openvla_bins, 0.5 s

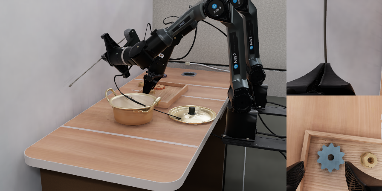R 19 -27 1454, -37 84 41, 31 -31 90, 64. L -130 -136 1313, -57 -8 81, 44 81 39, 3. Camera 484, 0 -95 -31

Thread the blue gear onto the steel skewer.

121 127 135 128 133 129 166 128 129 128 128 128 127 0
